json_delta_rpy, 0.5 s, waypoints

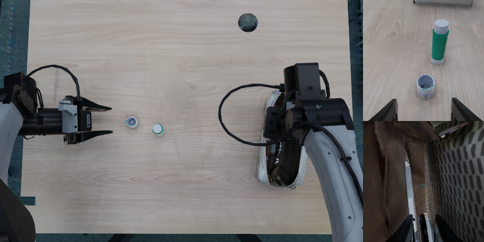R 360 -213 60, -1 -1 -100, -17 -99 1, 21. L 380 180 67, 6 -90 -42, -100 -7 0, 49. Camera 300 3 860, 10 1 -100, 0 -100 -1

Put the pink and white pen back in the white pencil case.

{"right": {"position": {"x": 3.2, "y": -1.9, "z": 104.6}, "rotation": {"roll": 0.0, "pitch": -4.1, "yaw": 0.1}}, "left": {"rotation": {"roll": 0.1, "pitch": 0.0, "yaw": 0.0}, "grip": 0.51}}
